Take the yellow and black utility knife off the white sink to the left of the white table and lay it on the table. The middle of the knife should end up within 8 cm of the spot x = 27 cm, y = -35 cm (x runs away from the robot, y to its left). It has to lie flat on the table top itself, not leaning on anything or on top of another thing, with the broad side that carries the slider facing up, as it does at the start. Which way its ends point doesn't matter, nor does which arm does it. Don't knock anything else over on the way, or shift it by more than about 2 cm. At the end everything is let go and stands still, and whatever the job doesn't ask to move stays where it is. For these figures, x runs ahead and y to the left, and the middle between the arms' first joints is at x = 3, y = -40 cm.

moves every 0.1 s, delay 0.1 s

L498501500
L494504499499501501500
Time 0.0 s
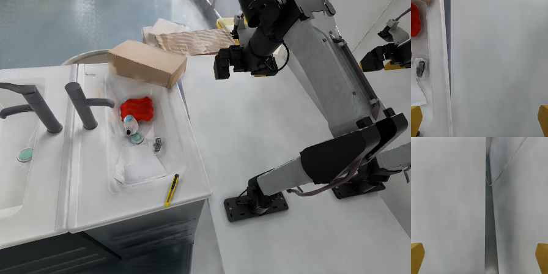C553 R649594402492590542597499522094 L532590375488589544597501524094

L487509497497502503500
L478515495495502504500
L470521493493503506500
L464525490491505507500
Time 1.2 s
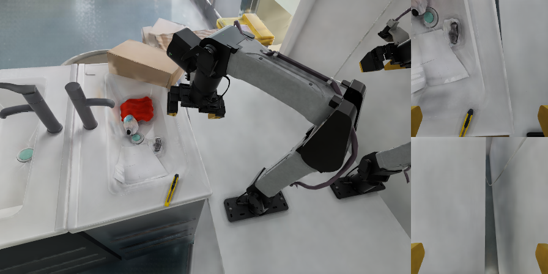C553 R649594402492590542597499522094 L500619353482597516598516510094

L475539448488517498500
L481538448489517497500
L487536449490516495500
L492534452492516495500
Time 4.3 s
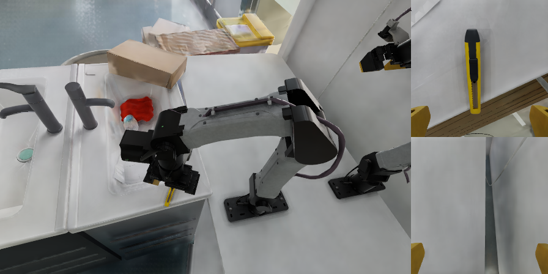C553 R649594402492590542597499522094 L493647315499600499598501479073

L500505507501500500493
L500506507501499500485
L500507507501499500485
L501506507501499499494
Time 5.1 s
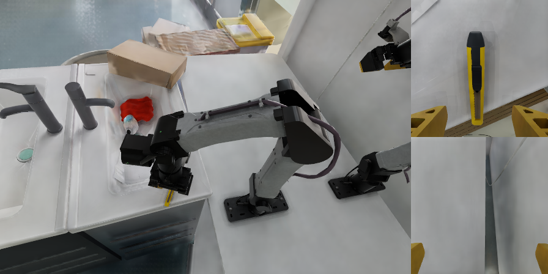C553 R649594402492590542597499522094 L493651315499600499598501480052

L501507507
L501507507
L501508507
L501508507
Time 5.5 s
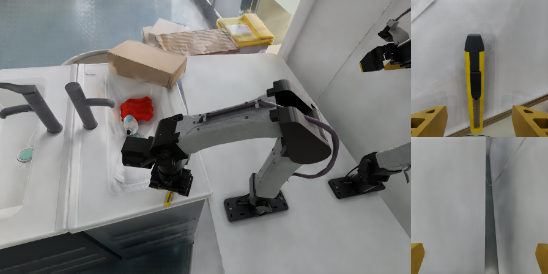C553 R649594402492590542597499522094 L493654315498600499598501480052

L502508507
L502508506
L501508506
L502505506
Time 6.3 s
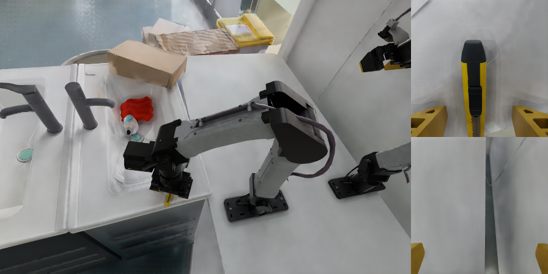C553 R649594402492590542597499522094 L493657315498600499598501480052

hold
L500499501
L501498502
L501497502
L501497502
L501499502500501500479
L501500502500501500479
L501500502500501500460
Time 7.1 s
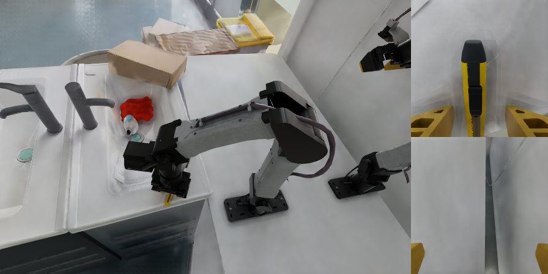C553 R649594402492590542597499522094 L493657315498600499598501480032

L501500502500500500469
L501500502500500500487
L501500502500500500488
L501500502500500500488
L501500502
L501500502
L501489502
L501477501
L499462501
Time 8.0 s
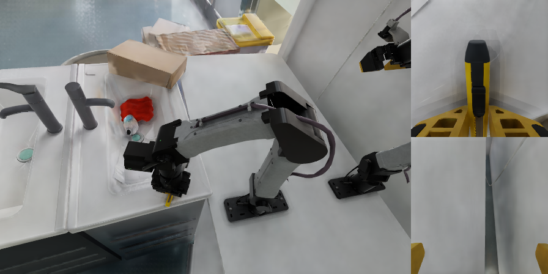C553 R649594402492590542597499522094 L495657315502600499598498480014

L490449501500500505490
L486448502501500508490
L488453501501500508490
L491463501501500506490
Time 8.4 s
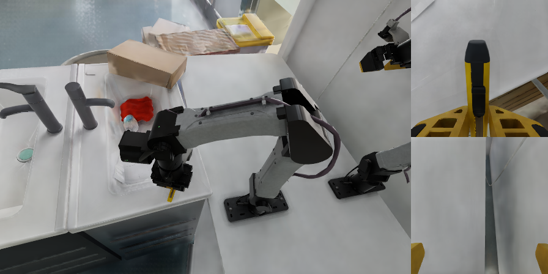C553 R649594402492590542597499522094 L494643315502600499598497480014

L493469502500500505490
L493477502500501505490
L494482501500500505490
L495485500500500505490
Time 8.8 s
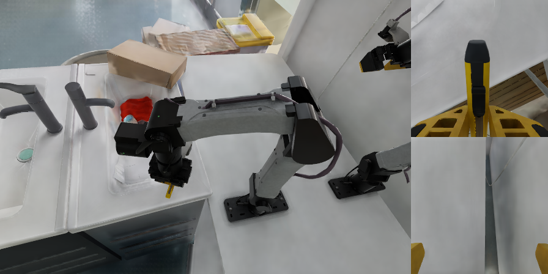C553 R649594402492590542597499522094 L494640315502600499598498480014

L495486500500500505490
L495486501500500505490
L495486501500500505490
L495486501500500505490
L495486500500500505490
L495486500500500505490
L495486500500500505490
L495486501500500505490
L495486501500500505490
L496488500500500504490
L497490500500500503490
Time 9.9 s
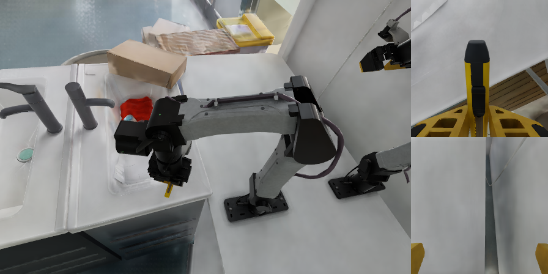C553 R649594402492590542597499522094 L493639316500600499598500480014

L497491500
L497491500500500503490
L497491500
L497491500
L497491500
L497492500
L499495500
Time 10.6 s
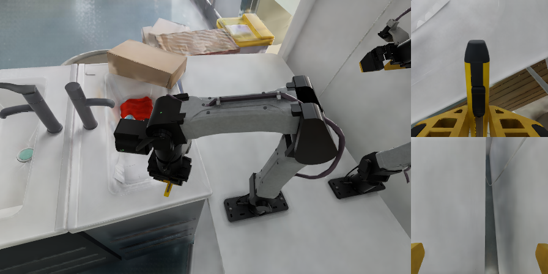C553 R649594402492590542597499522094 L492637316498600499598502480014

L500498500
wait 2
L500500502
L500500507
L501502515
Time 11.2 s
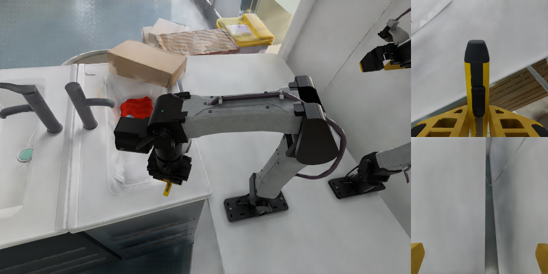C553 R649594402492590542597499522094 L493637317498600499598502479014

L502504525
L504506533
L508508540
L511511546500497499490
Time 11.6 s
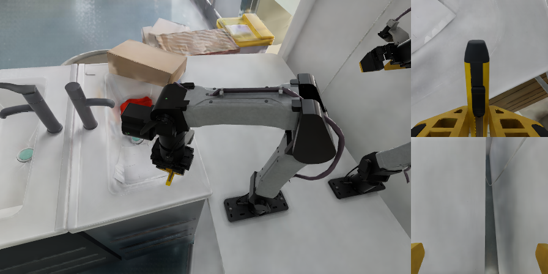C553 R649594402492590542597499522094 L494637326497600499597502476014

L517515551500496499490
L524518553500494498490
L532521555499493496490
L539522555499493496490
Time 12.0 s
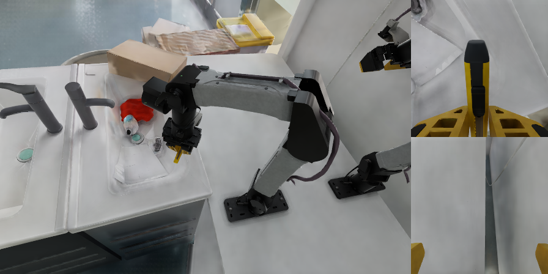C553 R649594402492590542597499522094 L500638345495600501596505473014

L545525555498492496490
L553527551497492495490
L559527546497491495490
L564527541497491496490
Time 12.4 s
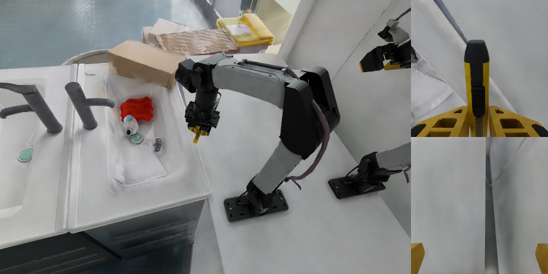C553 R649594402492590542597499522094 L519642367495600502596506472014

L568526535497491496490
L570527528496490496490
L571526520495490497490
L572526513495490497490
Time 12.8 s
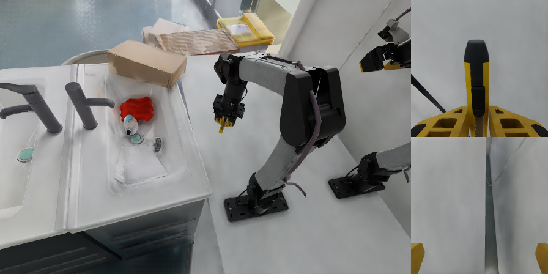C553 R649594402492590542597499522094 L542646379495600503596505472014

L570526505495491498490
L566525499495491498490
L561524494495491499490
L554523490495491499490
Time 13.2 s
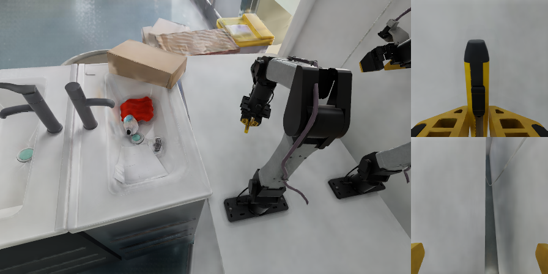C553 R649594402492590542597499522094 L562650381496600503596504472014

L548522487495492499490
L540521485495492500490
L533520485495493500490
L524519486495494500490
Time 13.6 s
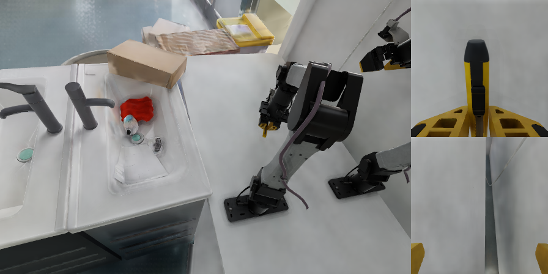C553 R649594402492590542597499522094 L577652379497600503597504475014

L514517488495495501490
L506516490495496501490
L502515492495497501490
L500515492495498501490
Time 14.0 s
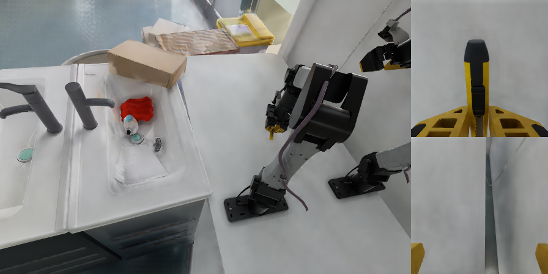C553 R649594402492590542597499522094 L581652378497600503598503478014

L500515492495499501490
L500515492495499501490
L500515492495499501490
L500515492495499501490
L500515493495499501490
L500515493495499501490
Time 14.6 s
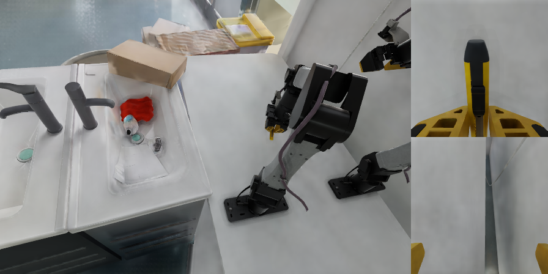C553 R649594402492590542597499522094 L580654377497600501598503479014

L501511494496500501490
L501508495
L501508496
L501508496
L501508496
L501508496
L501508496
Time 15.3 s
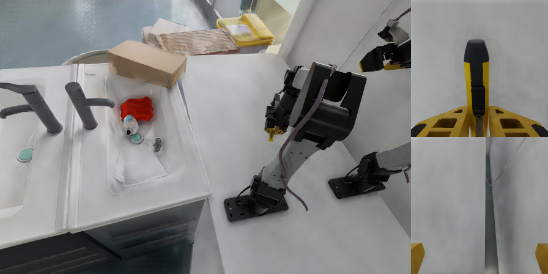C553 R649594402492590542597499522094 L581655377496600500598504479014

L500507496
L500504497
L500502499
hold
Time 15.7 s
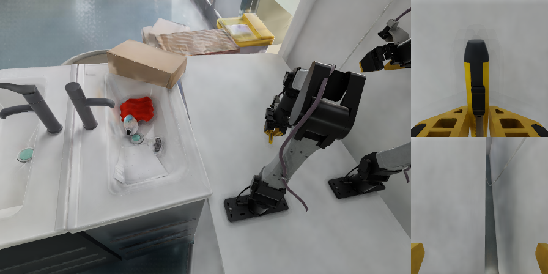C553 R649594402492590542597499522094 L581656376496600498598504479014

hold
L500504499
L500507499
L500508499
L500508499
L500508499
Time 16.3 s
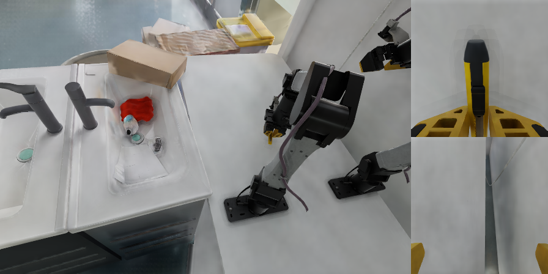C553 R649594402492590542597499522094 L581658376496600499598504479014

L500508499
L500508499
L500509499
L500508499
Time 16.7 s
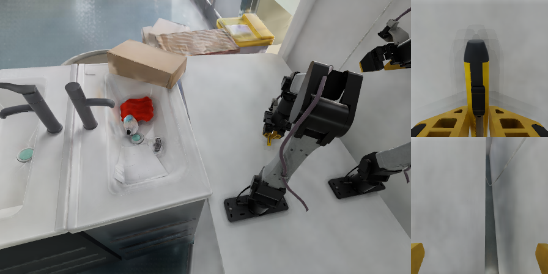C553 R649594402492590542597499522094 L581661376496600499598504479014

L500508499
L500508499
L500506499
L500506498
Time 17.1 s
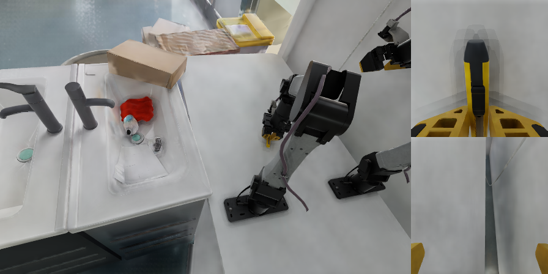C553 R649594402492590542597499522094 L580663376496600498598504479014

L500507499
L500506499
L500506499
L500507499
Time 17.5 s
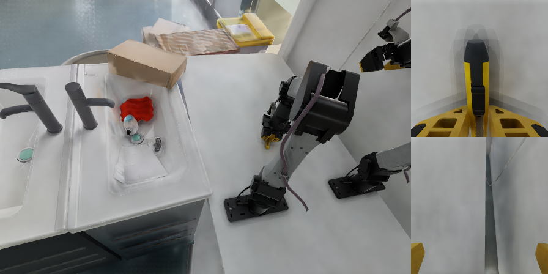C553 R649594402492590542597499522094 L580665376496600498598504479014

L500506499
L500500500500500500490
L500500500
hold
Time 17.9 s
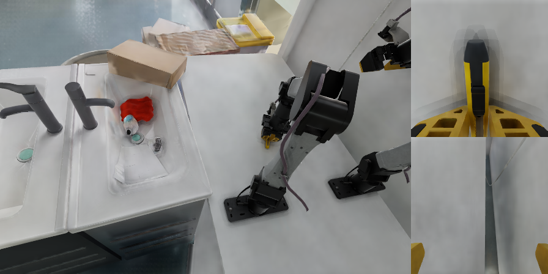C553 R649594402492590542597499522094 L581665376496600499598504479020

hold
L500500500500500500538
L500500500500500500538
L500500500500500500524
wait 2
